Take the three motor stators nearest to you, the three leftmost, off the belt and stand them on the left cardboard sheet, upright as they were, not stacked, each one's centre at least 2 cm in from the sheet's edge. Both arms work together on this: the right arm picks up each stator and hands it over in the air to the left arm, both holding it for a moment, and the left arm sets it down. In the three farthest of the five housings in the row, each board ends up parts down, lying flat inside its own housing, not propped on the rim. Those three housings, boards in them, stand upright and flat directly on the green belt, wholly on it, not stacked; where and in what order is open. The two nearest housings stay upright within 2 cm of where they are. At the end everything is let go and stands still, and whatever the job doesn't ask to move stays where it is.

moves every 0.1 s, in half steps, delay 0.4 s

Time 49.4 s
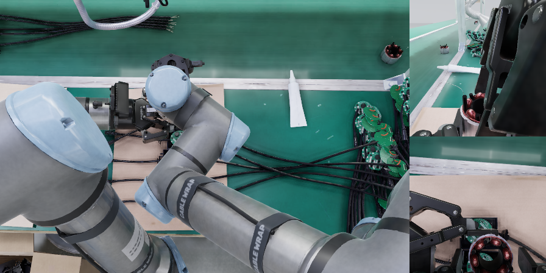C570 R479722344498597526600500508066 L482724345596526507507500400047

R528540520504390502483 L286500423
R530548522504388502488 L281498412
R530554522503386504487 L280498406
R532554522503386504488 L278498402
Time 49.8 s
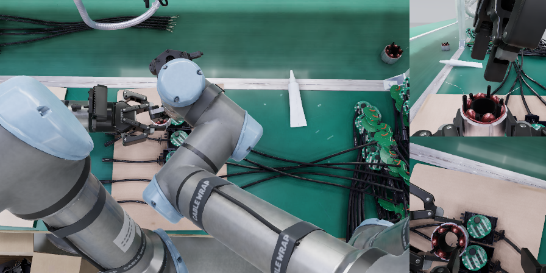C570 R481716344491596525594501533068 L468724343596526507507500400047

R532556522503384504486 L279498400
R532556522503384504488 L277498400
R528552522503392504487 L277498400
R526548521503400504489 L277498400
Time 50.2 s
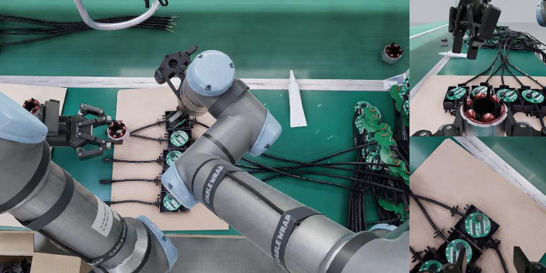C570 R484721346479596519570501572055 L442724333596526507507500400047

R522540517502420502492 L279502400
R517530512502438502494 L283506400
R511520507502460502500 L309532414
R507512505500476500500 L336556427
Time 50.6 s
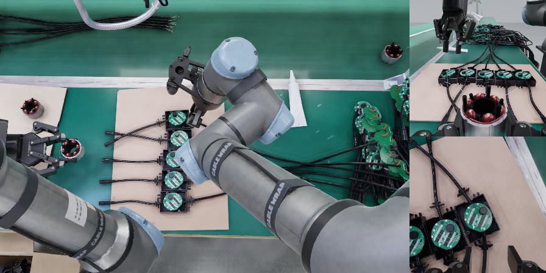C570 R488728349471595508529501596043 L415724322596526507507500400047

R504508502500486500500 L381578449
R504506500500494500500 L419592468
R502504500 L452586482
L473576491
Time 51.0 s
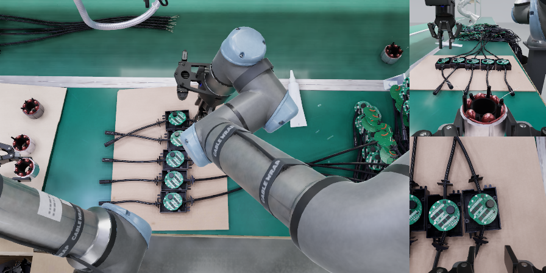C570 R490732350469595500501500600036 L390725310596526507507500400047

L484554496
L492534497
L494520499
L496512500
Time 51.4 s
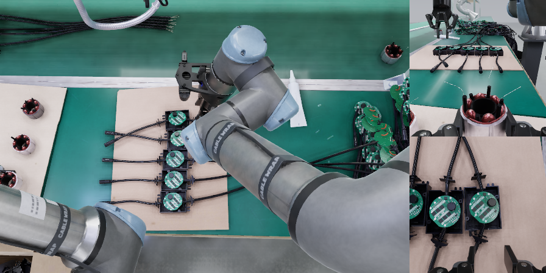C570 R491732351469595499497500600036 L378734306596526507507500400047

L496506500
L498504500
hold
hold
